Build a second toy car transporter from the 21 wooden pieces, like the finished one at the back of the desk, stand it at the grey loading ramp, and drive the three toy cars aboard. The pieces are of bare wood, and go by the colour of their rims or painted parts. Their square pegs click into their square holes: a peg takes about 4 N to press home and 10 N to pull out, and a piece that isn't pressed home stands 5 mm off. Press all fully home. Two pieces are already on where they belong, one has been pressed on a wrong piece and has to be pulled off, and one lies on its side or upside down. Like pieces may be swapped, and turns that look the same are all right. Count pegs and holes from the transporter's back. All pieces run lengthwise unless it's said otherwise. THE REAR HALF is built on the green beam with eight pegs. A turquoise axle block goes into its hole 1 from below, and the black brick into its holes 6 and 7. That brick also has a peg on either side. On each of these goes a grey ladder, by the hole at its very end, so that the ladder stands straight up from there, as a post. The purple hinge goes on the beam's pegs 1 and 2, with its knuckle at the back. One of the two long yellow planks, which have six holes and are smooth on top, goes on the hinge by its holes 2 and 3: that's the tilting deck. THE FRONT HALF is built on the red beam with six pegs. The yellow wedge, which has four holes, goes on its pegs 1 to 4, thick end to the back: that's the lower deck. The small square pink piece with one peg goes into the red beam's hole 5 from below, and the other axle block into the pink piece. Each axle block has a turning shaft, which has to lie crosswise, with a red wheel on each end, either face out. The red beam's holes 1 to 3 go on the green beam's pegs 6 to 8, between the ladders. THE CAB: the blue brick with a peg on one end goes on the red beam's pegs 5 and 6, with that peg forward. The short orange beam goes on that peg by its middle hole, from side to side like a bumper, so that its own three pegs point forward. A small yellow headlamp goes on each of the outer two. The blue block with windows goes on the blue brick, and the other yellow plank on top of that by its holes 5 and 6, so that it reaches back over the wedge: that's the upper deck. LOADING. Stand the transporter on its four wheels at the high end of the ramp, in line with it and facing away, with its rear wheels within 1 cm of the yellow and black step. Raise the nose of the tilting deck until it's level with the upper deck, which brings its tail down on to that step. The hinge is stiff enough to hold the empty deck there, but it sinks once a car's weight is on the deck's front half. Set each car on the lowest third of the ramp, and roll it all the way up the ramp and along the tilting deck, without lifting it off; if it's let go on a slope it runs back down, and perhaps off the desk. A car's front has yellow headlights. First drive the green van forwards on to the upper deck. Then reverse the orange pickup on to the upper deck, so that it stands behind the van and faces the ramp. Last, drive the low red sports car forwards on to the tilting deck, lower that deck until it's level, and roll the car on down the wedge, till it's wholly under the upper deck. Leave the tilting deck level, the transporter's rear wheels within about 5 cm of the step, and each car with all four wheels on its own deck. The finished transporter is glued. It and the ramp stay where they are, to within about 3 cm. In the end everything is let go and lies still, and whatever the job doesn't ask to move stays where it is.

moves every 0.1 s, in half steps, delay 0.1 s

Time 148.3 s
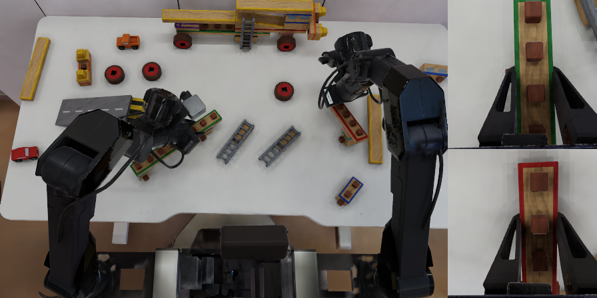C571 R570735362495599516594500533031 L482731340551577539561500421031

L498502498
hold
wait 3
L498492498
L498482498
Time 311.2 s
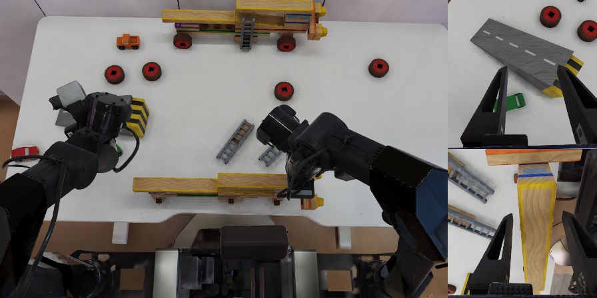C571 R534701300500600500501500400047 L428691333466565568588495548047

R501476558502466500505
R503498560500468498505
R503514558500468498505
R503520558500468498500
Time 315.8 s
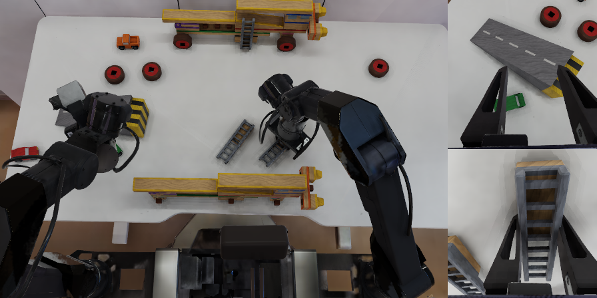C571 R536739333500600499571499429031 L428691333466565568588495548047

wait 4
R506472498500504500490
R512446499500508500490
R538454498502522502490
R554474498506530502490
R554496492500524500490
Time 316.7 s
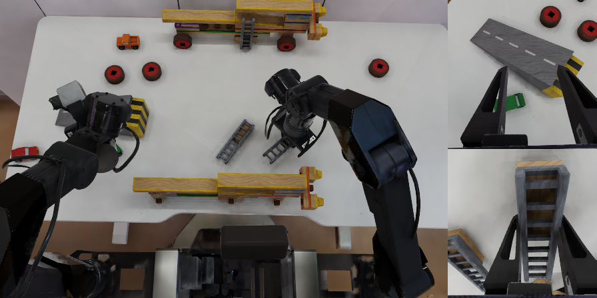C571 R540733332500600500564500423031 L428691333466565568588495548047

R540508490500518500490
R532512493502516500490
R532512491500516500490
R528508497500514500490
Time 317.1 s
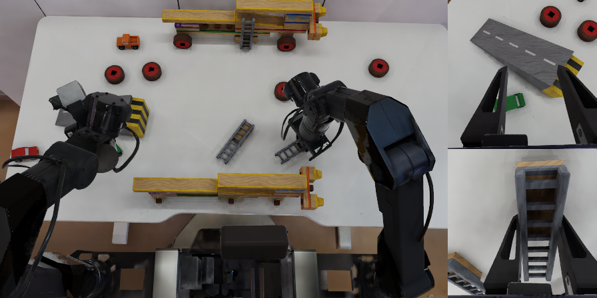C571 R549735331500600499553499415031 L428691333466565568588495548047

R518504499500508500490
R508506498
R502510500
R500514500
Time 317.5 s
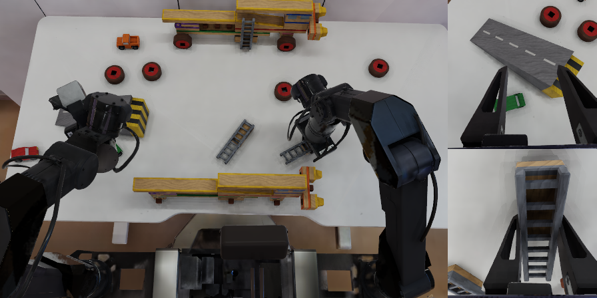C571 R552736330500600499549499413031 L428691333466565568588495548047

R500516500
R502518498
R502514498
R500506498
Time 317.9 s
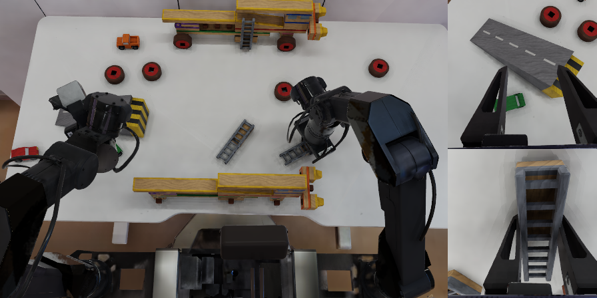C571 R552739330500600500549500413031 L428691333466565568588495548047

hold
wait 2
R500502500500502500518 L528510501494510502500
R500502500500502500518 L554520502488520501500
R500490500500500500515 L576526505484528501500
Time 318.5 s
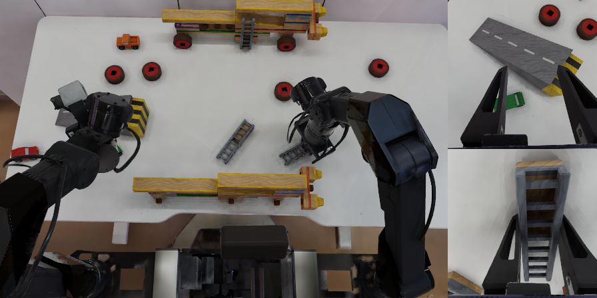C571 R552739330500600500549500413039 L430692333468566568589496545047

R500474500 L578528505484530503500
R500472500 L560522505488524501500
R498470506 L560522503488524501505
R498472504 L568524503486526501505
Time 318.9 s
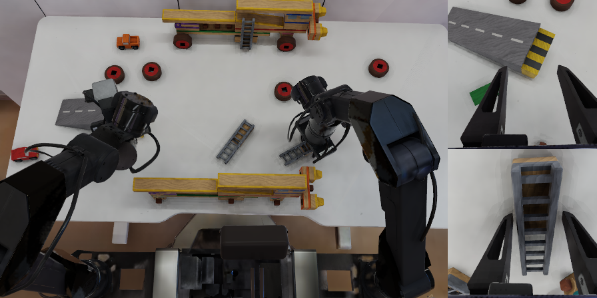C571 R552737330500600499549499413047 L443696334479572566596501529048

R500476504 L560522503490522502500
R500480504 L560522503490522504500
R500482502 L568524503488526503500
R500484502 L562522503488522501500
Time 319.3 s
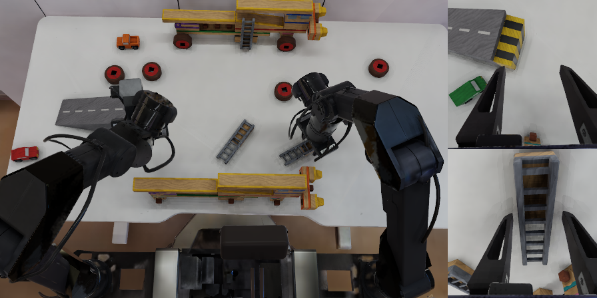C571 R552734330500600499549499413047 L455700335488577563599504514052

R500486502 L560524503488522501500
R500488504 L568524503488526501500
R500490502 L560522503490522502500
R500492504 L560524501488524503500
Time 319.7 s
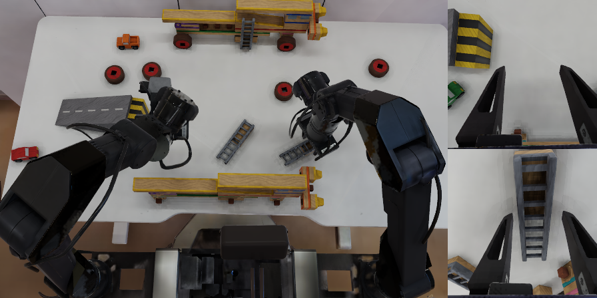C571 R552732330500600499549499413047 L466704336498581558600505498052

R500492502 L568524501488528501500
R500492502 L562522503490522502500
R500494502 L560524501490522502500
R500494502 L568526501488526501500
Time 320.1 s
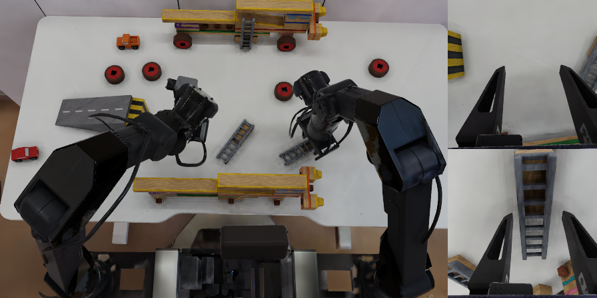C571 R552732330500600499549499413047 L478708336505585552598505481052

L560522503490522502500
L562524503490522502500
L568524501490526502500
L560524501490522502500
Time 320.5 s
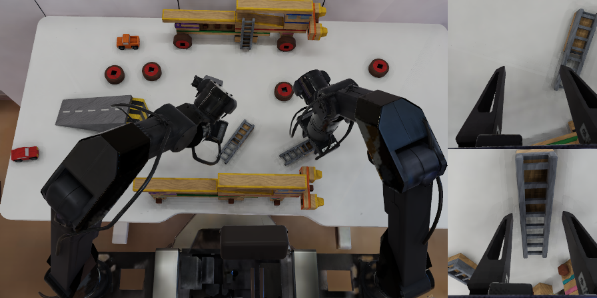C571 R552731330500600499549499413047 L489712337513589544594504465052

L554524500490520502500
L550520502492520502500
L548516502494518500500
L540516500494514502500
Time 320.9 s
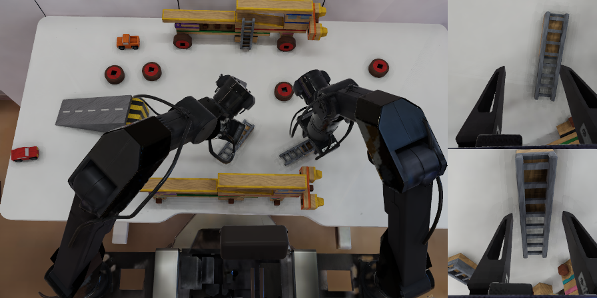C571 R552731330500600499549499413047 L499715337518591537588502452052

L526512499496508502500
L520514499498506500500
L516516497498506500500
L514516497498506500500
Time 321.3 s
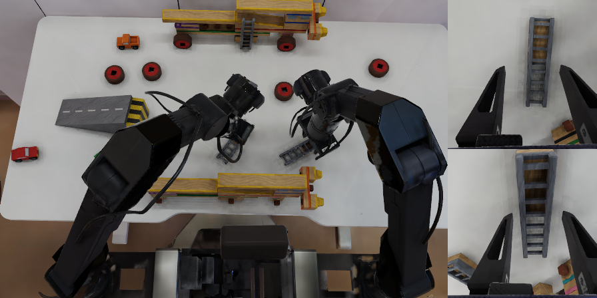C571 R552731330500600499549499413047 L504717337519592534585501448052

L514516499498506500500
L514514499498506500500
L514514499
L512514499498504500500
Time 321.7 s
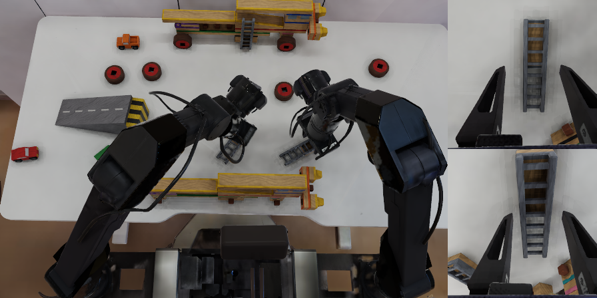C571 R552731330500600499549499413047 L506720337520593532584501445052

L510508498
L506504498
L504502498
L504504498
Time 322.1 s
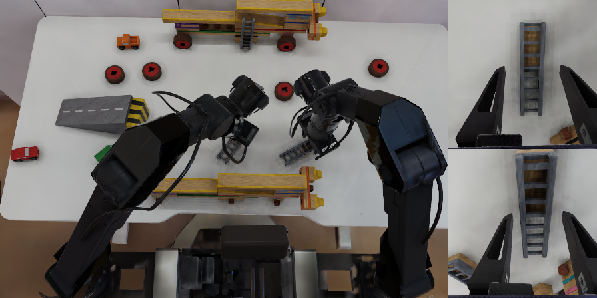C571 R552731330500600499549499413047 L507721337521593532583500444052

L502502498
L502504498
L502502498
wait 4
L500526500
L498550500
L494546498
L492544496
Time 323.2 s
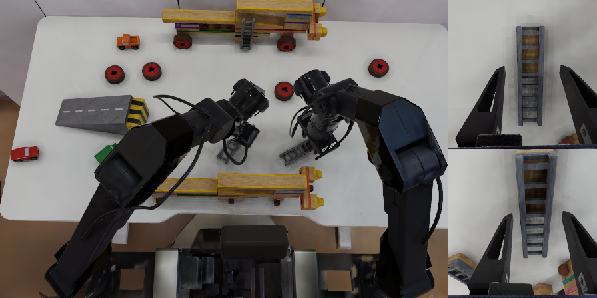C571 R552731330500600499549499413047 L508726337521592532583500444052

L496536502
L496534500
L494536498
L496526500
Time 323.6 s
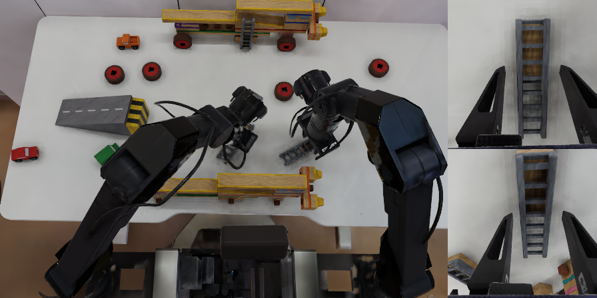C571 R552731330500600499549499413047 L507732337521593531582500443052

L496520502
L496518502
L496518500
L496516498
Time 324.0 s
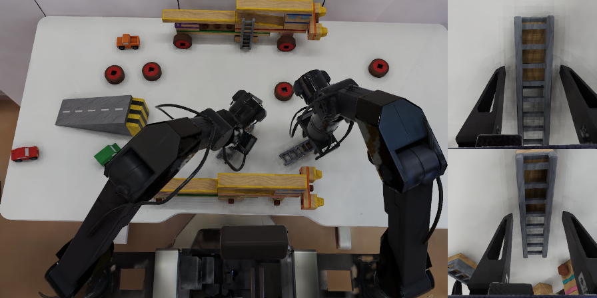C571 R552731330500600499549499413047 L507736337521593531582500443052

L496514500
L498514502
L498510500498500502460
L496506500498500502460
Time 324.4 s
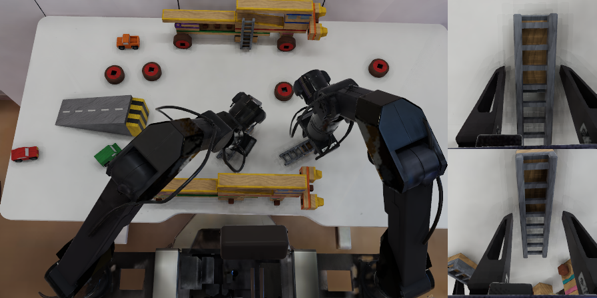C571 R552731330500600499549499413047 L507738337521593531582500443045

L498502502500500500462
L498500502500500500470
L498500502500498500470
L498500502500498500470
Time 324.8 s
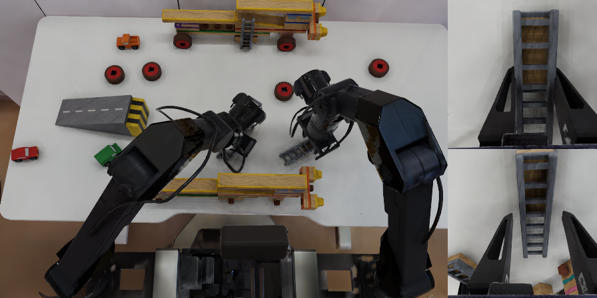C571 R552731330500600499549499413047 L507739337521593530582500443031

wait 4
L490472502500496500490
L482446501500492500490
L456450504502480500490
L438466509504470498490
L440490503500474500490
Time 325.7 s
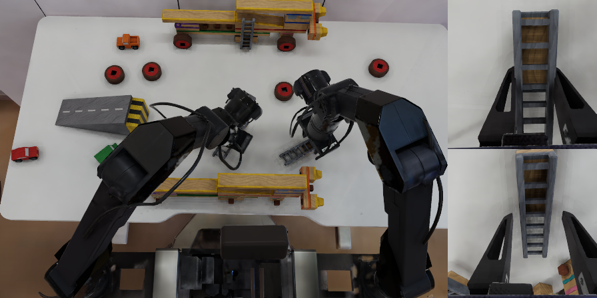C571 R552731330500600499549499413047 L502733337518593532587500451031

L438500501498474500490
L432500503500468500490
L438496503502474500490
L440496503502474500490
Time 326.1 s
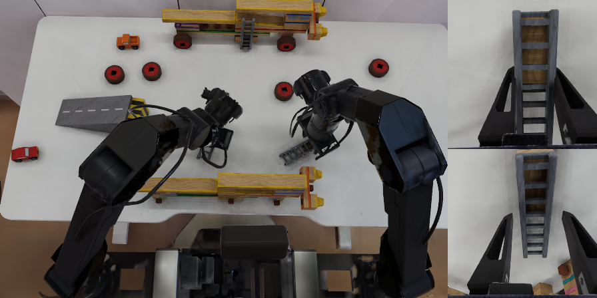C571 R552731330500600499549499413047 L489733337511593534595500469031

L434498503502470500490
L440498503502474500490
L450502502502480500490
L458506502502482500490
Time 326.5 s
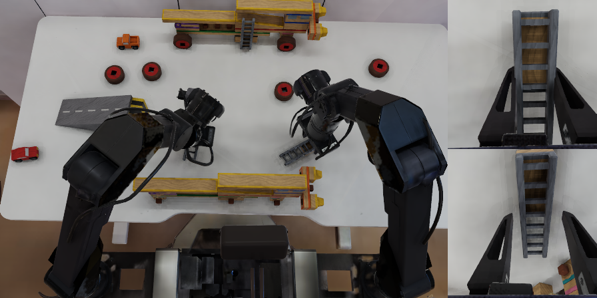C571 R552731330500600499549499413047 L478733338504593536599501486031

L460508502500482500490
L466506502500486500490
L478502503502490500490
L488506501
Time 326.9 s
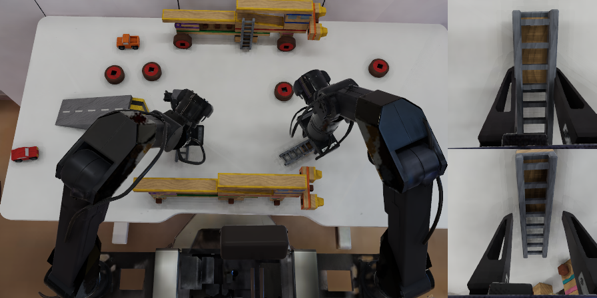C571 R552731330500600499549499413047 L472735338500593536600501496031

L496510500
L496514500
L496516500
L496518498
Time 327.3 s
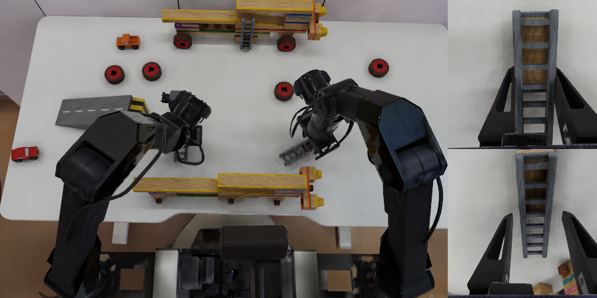C571 R552731330500600499549499413047 L471737338500593537600500498031

L498516500
L498510500
L498504500
hold
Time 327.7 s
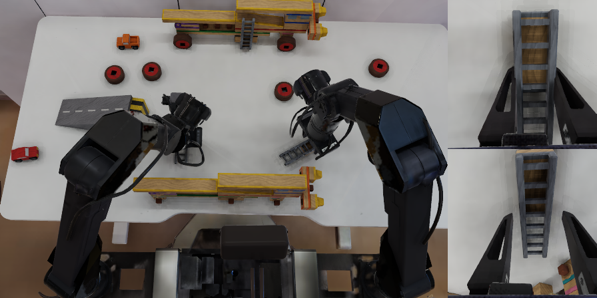C571 R552731330500600499549499413047 L471739338500593537600501498031

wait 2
R495498512504496494500 L498502500500500500517
R493494524511492488500 L498502500500500500517
R487492527513490487506 L498472498500500500517
R485496521511490486506 L502440498
